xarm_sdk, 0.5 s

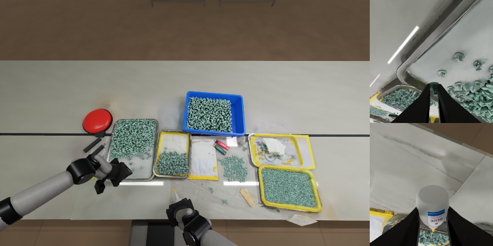R 304 -150 58, 28 12 -95, -38 92 1, 29. L 434 84 79, 9 -33 -94, 76 63 -15, 9. Camera 338 -176 791, 45 0 -89, 1 -100 0
right.set_servo_cartesian([304.5, -149.9, 57.9, 179.6, 17.8, -157.6])
right.set_gripper_position(278)
left.set_servo_cartesian([433.7, 84.4, 78.9, -170.7, 17.9, 132.5])
left.set_gripper_position(84)

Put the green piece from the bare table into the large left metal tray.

right.set_servo_cartesian([300.6, -138.4, 49.9, 179.8, 16.5, -160.6])
right.set_gripper_position(178)
left.set_servo_cartesian([447.1, 122.7, 77.5, -176.3, 16.4, 131.4])
left.set_gripper_position(57)
